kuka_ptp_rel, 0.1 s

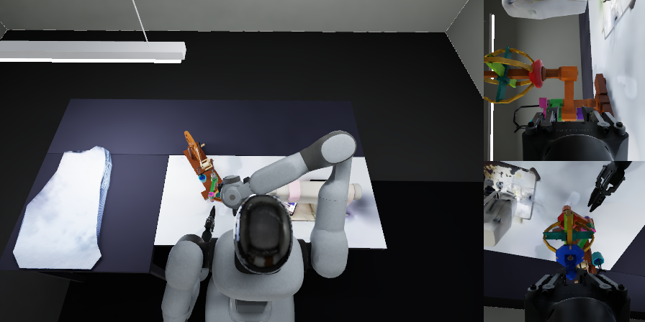R joints 59 88 -69 121 -1 -14 -70, 331 120 351, 51 18 -84, -27 96 3, 19. L joints -57 78 153 -108 86 2 -37, 301 194 114, 98 -19 1, 2 4 -100, 40. Camera -170 42 1427, 50 1 -87, 1 -100 0

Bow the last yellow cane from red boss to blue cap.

R: PTP_REL {A1 0.05, A2 0.19, A3 0.02, A4 -0.13, A5 0.19, A6 -0.40, A7 -0.14}
R: GRIP(34.6)
L: GRIP(40.3)
